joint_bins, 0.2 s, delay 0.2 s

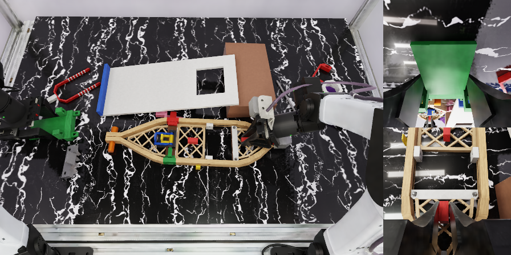R joints 1 106 55 -35 -62 -86, 298 -165 37, 2 88 -48, 100 -2 0, 13. L joints 20 116 77 -54 9 -75, 344 372 18, 2 -16 -99, 100 9 1, 58. Camera -10 -11 724, 45 -1 -89, 0 -100 1

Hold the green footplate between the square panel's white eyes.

128 128 128 128 128 128 0 134 115 124 121 128 111 133
